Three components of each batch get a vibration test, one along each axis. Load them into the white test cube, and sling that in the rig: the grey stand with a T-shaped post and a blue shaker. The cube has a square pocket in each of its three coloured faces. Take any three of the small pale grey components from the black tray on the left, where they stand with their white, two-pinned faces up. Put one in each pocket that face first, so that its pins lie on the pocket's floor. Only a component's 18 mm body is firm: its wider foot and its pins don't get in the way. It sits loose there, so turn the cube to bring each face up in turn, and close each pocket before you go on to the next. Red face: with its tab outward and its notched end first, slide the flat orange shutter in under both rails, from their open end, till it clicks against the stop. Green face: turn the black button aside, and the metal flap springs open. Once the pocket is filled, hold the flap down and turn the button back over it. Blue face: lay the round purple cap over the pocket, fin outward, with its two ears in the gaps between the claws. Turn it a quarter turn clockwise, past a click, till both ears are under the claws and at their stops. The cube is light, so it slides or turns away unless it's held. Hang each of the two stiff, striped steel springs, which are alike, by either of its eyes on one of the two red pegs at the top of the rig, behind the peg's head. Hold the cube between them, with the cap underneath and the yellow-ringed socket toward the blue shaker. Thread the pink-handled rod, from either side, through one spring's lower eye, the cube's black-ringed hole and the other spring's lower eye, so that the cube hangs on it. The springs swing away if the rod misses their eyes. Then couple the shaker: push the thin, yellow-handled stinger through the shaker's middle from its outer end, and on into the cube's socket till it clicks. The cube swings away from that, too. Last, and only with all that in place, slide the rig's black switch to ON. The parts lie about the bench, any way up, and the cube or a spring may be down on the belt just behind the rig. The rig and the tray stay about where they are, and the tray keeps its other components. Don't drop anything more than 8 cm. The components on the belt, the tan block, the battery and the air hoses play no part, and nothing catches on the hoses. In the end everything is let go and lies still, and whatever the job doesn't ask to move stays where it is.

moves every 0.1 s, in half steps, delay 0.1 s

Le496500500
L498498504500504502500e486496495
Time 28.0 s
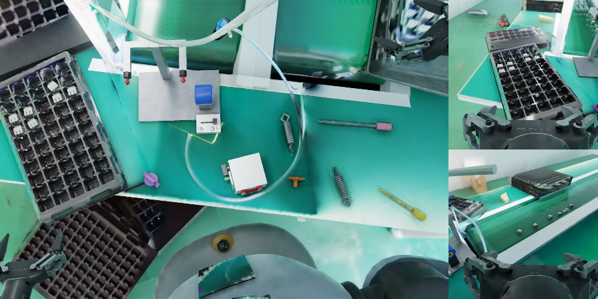C579 R576700354445557561575500567103e644661222 L405743260492560579599499511104e467705131

L497496508500506504500e471492491
L497494510499510506500e459486486
L497492512497514508500e446480482
L494492516497514510500e433476483
L498490520499518512500e425468482
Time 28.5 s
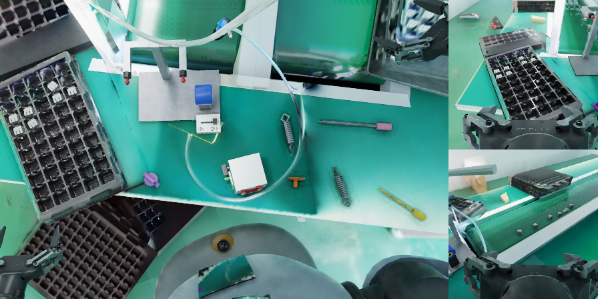C579 R576700354445557561575500567103e644661222 L404741263495560580600505503104e457702129

L504490522499522512500e413462485
L503490526497522512500e403456490
L509490531497524510500e394450499
L516490536497528510500e387442506
L522494536497528512500e384436516
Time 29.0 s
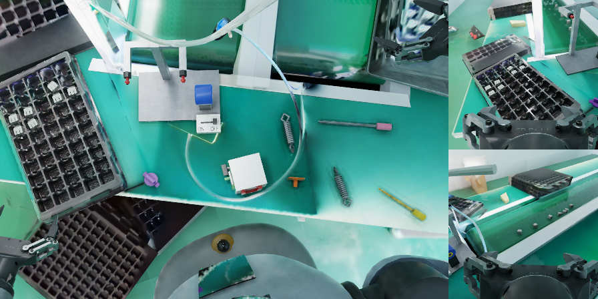C579 R576700354445557561575500567103e644661222 L406736272507561579596516479104e429689128

L530496539497530510500e384430528
L538498540495532508500e383428542
L542500541495530508500e386424557
L554504542495532508500e390420571
L564510541495532506500e397420586
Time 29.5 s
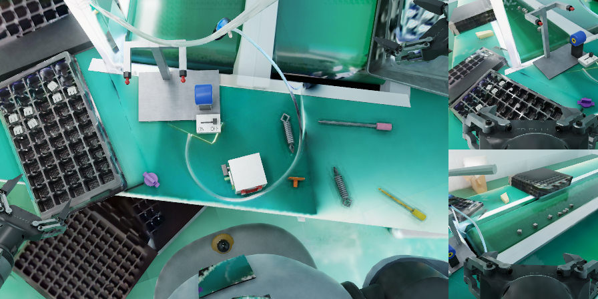C579 R576700354445557561575500567103e644661222 L416734282522564574586522455104e402673139

L569512537494532503500e405422599
L577518532492532501500e416426612
L581520532494530501500e427430623
L588524525492530499500e442436631
L594526520492530499500e456442638
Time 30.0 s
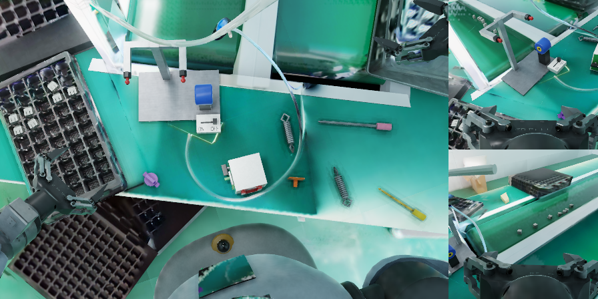C579 R576700354445557561575500567103e644661222 L436737292541567561569521431104e379653167

L597528516492528499500e469448642
L595528510492526497500e483454641
L598530504492524497500e496464640
L597536496490524497500e508472638
L597534492490522497500e519478633
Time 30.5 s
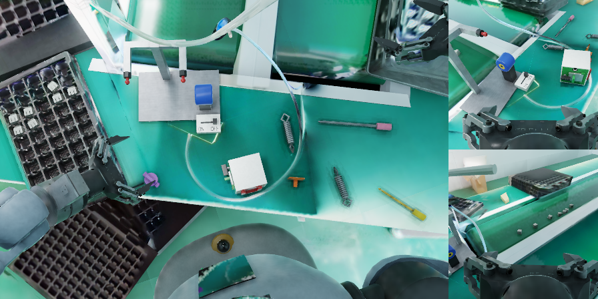C579 R576700354445557561575500567103e644661222 L463744295556570545550514415104e374641204

L590534487490520497500e527484623
L588532481492520497500e532490614
L580532480492516497500e537494604
L577528478492514497500e541498593
L569526479494512499500e540502581
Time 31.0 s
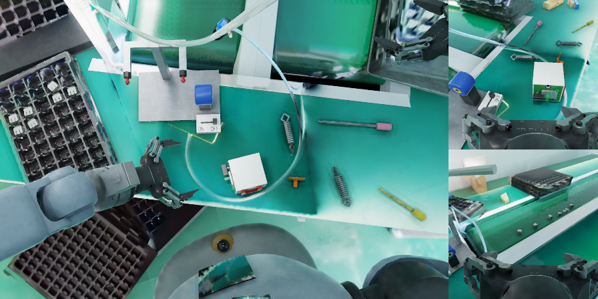C579 R576700354445557561575500567103e644661222 L487751292565570529535506406104e381637234

L560522480494512497500e537504568
L550518481494510497500e534504556
L536516486496506500500e528502543
L528512487e521502530
L515508491498502500500e512502517
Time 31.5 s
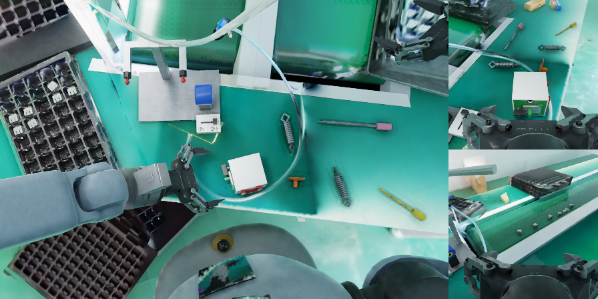C579 R576700354445557561575500567103e644661222 L501756287568570521527502404104e390638250

L507502493e505502507
hold
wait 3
R496504500500498498500e502500504
R482516500501492494500e502496516
R460530498501484486500e504492535
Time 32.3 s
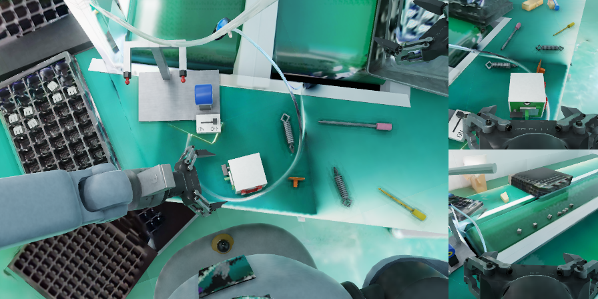C579 R575701354445558561574499568103e645661223 L501756286568570519526501404104e391638251

R442546496502478480500e505488551
R423556490503470474500e505484565
R413568483503462468500e502480579
R406574474506454464500e499476590
R405582466508448461500e492472598
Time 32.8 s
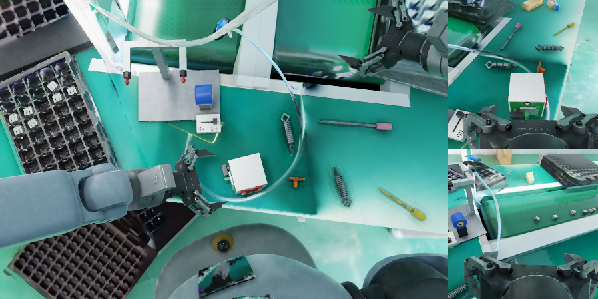C579 R558715352447569549551481584103e645657239 L502756286568570519526501404104e391638251

R406584456510442459500e485468603
R413586447512438457500e477464608
R422588440515434455500e467460609
R433588431515430455500e456458610
R447584428517426455500e449452607
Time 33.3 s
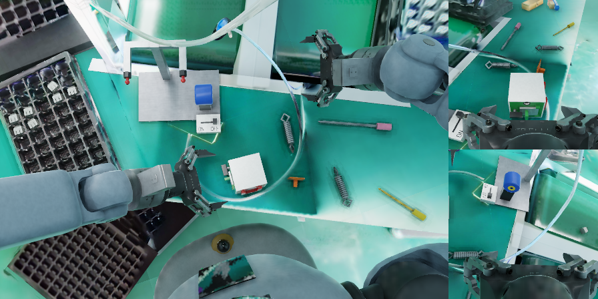C579 R535741338458586529479459589103e637646269 L502756286568570519526501404104e391638251

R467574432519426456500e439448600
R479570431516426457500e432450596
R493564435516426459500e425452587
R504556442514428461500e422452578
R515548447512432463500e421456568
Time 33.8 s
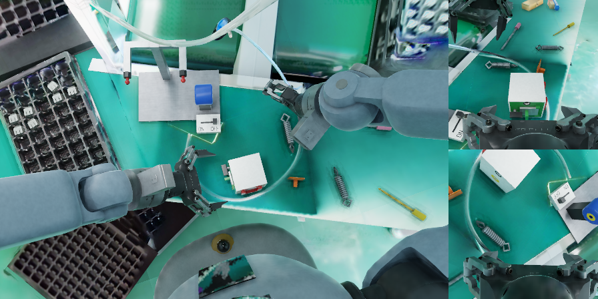C579 R531759322476594523416468544103e620634292 L502756286568570519526501404104e391638251

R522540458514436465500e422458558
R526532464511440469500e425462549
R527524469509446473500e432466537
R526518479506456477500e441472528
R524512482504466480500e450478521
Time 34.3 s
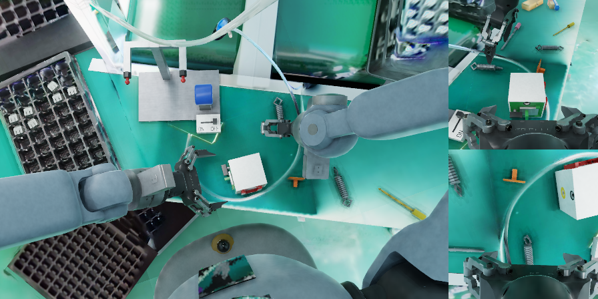C579 R538767314490597524401492492103e603625305 L502756286568570519526501404104e391638251

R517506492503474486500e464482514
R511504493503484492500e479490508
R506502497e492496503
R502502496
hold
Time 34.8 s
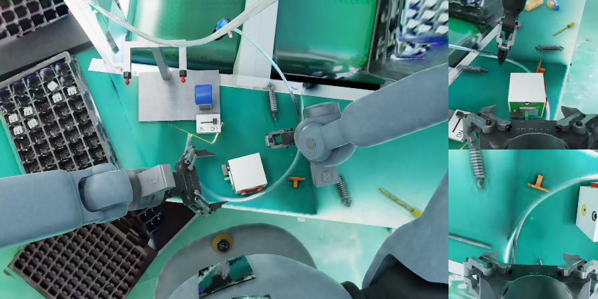C579 R541768313493596525402499479103e596622307 L502756286568570519526501404104e391638252

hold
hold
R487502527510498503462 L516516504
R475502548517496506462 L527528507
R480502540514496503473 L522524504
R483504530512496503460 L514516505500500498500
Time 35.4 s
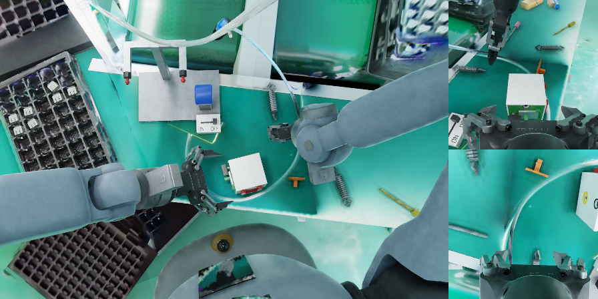C579 R537768320490594533403498477067e594624309 L505760287569570519526501403104e394641255

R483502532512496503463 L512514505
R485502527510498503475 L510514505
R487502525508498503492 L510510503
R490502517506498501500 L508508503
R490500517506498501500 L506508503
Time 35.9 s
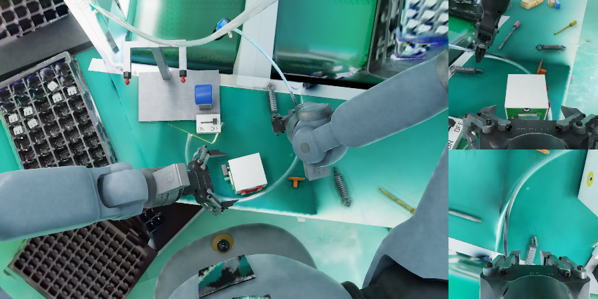C579 R534769326488591540403498475031e591626311 L508763287569570519526500403104e395645258

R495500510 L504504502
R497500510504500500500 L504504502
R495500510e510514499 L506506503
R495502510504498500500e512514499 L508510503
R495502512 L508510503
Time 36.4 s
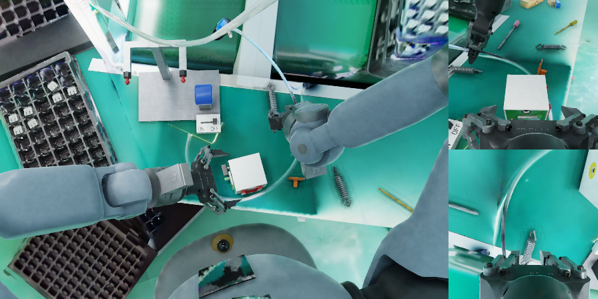C579 R533769328487589544404499473031e591627312 L510764288569570519526500403104e397646259

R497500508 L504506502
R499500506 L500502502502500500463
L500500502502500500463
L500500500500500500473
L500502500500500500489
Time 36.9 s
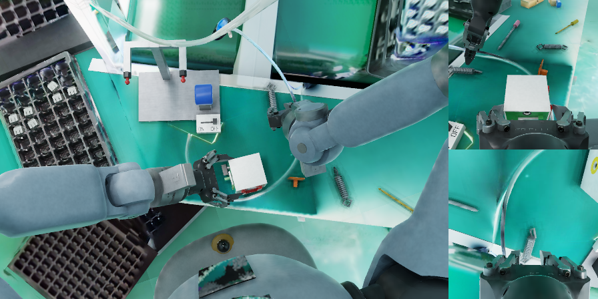C579 R532769329487589544404499473031e591627312 L511765288569569519526501403078e397646260

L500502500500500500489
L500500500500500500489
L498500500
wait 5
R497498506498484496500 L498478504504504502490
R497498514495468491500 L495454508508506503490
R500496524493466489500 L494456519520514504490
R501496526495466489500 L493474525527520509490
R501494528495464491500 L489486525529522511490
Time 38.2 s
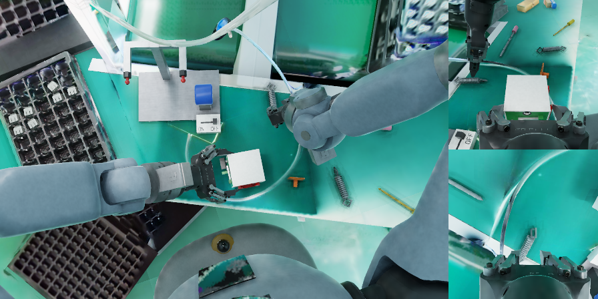C579 R531769332482592535414502450031e589622311 L508759292568570522516514402078e397641259

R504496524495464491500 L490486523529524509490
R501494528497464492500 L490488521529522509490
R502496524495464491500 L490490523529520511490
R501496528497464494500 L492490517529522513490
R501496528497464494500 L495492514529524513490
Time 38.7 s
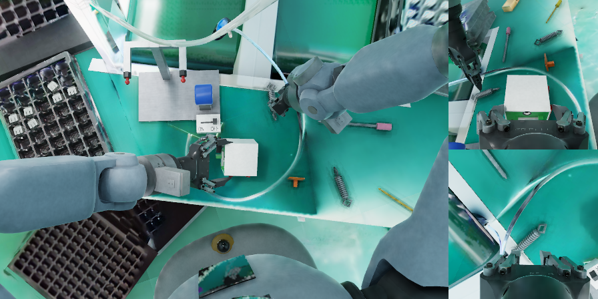C579 R531768336478595523434503425031e585616310 L506757297566570526495538408078e400635261

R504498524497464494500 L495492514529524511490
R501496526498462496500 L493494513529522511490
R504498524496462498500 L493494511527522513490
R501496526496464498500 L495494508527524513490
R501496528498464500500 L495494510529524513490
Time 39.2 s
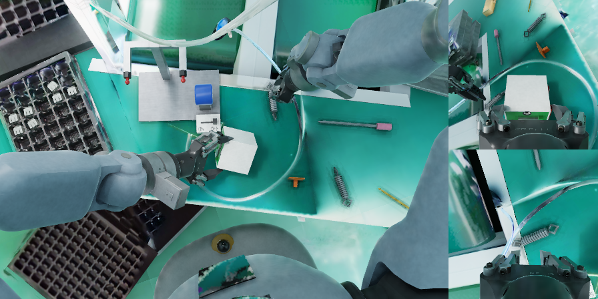C579 R530768341475596509468500405031e579614311 L503756300564571531468561427078e405629263

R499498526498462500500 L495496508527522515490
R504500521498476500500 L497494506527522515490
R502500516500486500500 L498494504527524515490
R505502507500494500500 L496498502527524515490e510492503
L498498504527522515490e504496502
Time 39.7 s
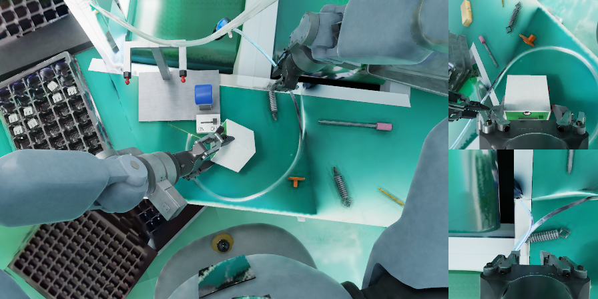C579 R530767345473596502488498401031e575614312 L502755302561571535445570454078e410624266

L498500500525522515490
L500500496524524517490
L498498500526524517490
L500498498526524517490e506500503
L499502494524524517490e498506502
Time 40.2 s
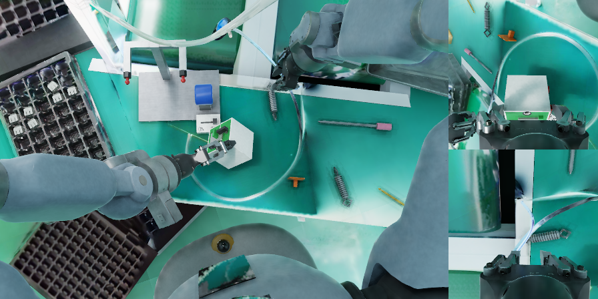C579 R530768345473596502488498401031e575614312 L500756302557572540427566485078e415622268

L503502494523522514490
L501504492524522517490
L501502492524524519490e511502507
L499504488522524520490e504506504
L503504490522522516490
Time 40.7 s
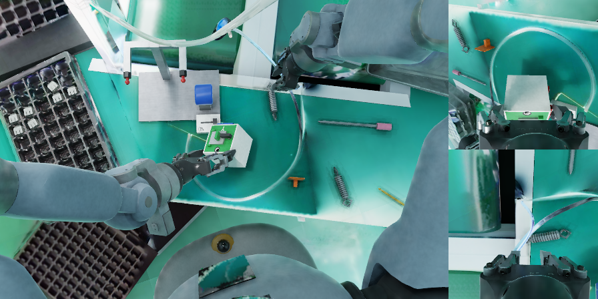C579 R531768345473596502488498401031e575614312 L499757302554572544417554513078e418622270

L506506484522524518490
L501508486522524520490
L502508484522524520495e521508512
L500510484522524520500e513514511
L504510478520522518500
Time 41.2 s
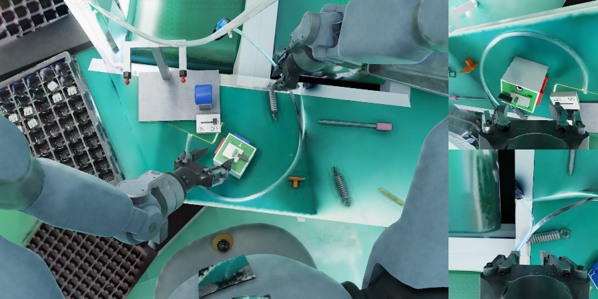C579 R531768345473596502488498401031e575614312 L499759299551571548415532542067e427622275

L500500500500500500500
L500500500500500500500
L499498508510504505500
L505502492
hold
